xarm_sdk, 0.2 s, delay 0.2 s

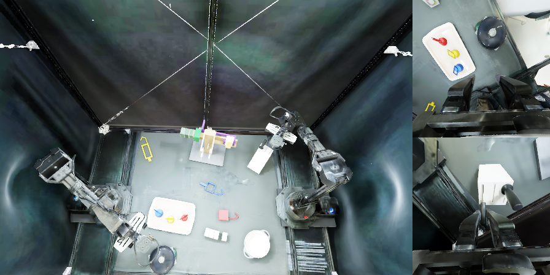R 295 -359 130, -27 12 -96, 53 84 -5, 10. L -148 274 146, -11 -18 -98, -85 53 0, 50. Camera -205 21 1227, 44 -2 -90, 1 -100 3
right.set_servo_cartesian([294.7, -359.5, 130.4, -177.1, -16.9, 146.9])
right.set_gripper_position(137)
left.set_servo_cartesian([-147.6, 274.4, 145.6, -180.0, -12.2, -122.3])
left.set_gripper_position(677)

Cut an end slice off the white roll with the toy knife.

right.set_servo_cartesian([294.9, -359.7, 130.1, -177.1, -16.9, 146.9])
right.set_gripper_position(355)
left.set_servo_cartesian([-147.6, 274.4, 145.5, -180.0, -12.2, -122.3])
left.set_gripper_position(681)
